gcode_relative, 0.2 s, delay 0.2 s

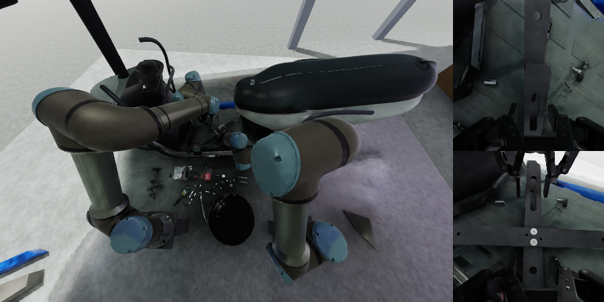R 550 66 390, 56 37 -74, 62 -78 8, 50. L 655 151 422, -10 -15 -98, 62 -78 6, 49. Camera 65 1 1120, 46 2 -89, 3 -100 -1

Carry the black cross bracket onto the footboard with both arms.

T1 G91 G1 X-32.4 Y-0.2 Z19.4 A0.0 B0.0 C0.0 S49.8
T2 G91 G1 X-21.9 Y-11.1 Z21.5 A0.0 B0.0 C0.0 S49.6
